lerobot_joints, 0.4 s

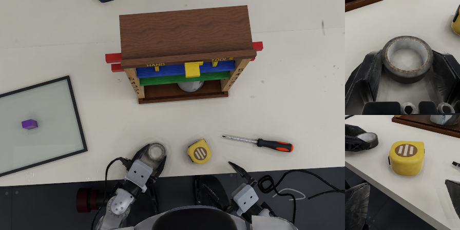R joints 43 -50 29 -28 9 -28 -2, 106 -93 38, 77 57 -30, 59 -81 0, 83. L joints 28 32 -19 -33 -8 4 -9, 179 70 13, 76 -55 -35, -58 -81 0, 51. Camera 138 26 831, 17 -1 -99, -8 -100 0
{"right_j1.pos": 42.7, "right_j2.pos": -50.1, "right_j3.pos": 29.2, "right_j4.pos": -28.1, "right_j5.pos": 9.5, "right_j6.pos": -28.5, "right_j7.pos": -2.3, "right_grip.pos": 99, "left_j1.pos": 27.7, "left_j2.pos": 31.8, "left_j3.pos": -19.1, "left_j4.pos": -33.2, "left_j5.pos": -8.1, "left_j6.pos": 3.5, "left_j7.pos": -9.0, "left_grip.pos": 61}

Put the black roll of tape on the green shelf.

{"right_j1.pos": 42.7, "right_j2.pos": -50.1, "right_j3.pos": 29.2, "right_j4.pos": -28.1, "right_j5.pos": 9.5, "right_j6.pos": -28.5, "right_j7.pos": -2.3, "right_grip.pos": 100, "left_j1.pos": 30.1, "left_j2.pos": 33.9, "left_j3.pos": -12.6, "left_j4.pos": -39.6, "left_j5.pos": -16.7, "left_j6.pos": 5.3, "left_j7.pos": -11.5, "left_grip.pos": 12}
